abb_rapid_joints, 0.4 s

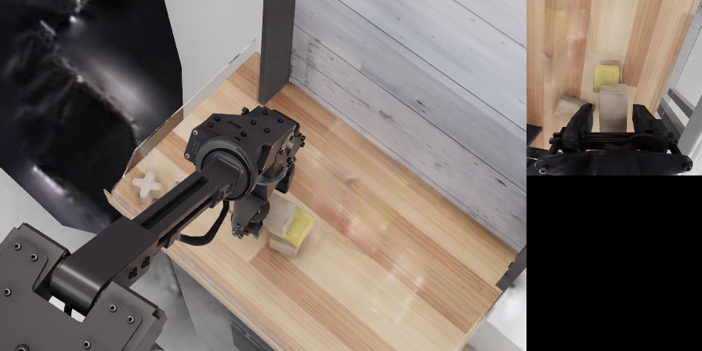R joints 10 -1 36 1 54 -93, 245 47 82, 1 -1 -100, -98 -22 -1, 48. Camera 9 -165 877, 30 27 -92, 67 -74 0
MoveAbsJ [10.0,-0.5,36.2,1.0,53.6,-93.1], vmax, fine, tool0;
g_MoveTo 47.6;

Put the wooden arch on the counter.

MoveAbsJ [9.9,0.4,35.7,1.1,54.2,-92.7], vmax, fine, tool0;
g_MoveTo 47.3;
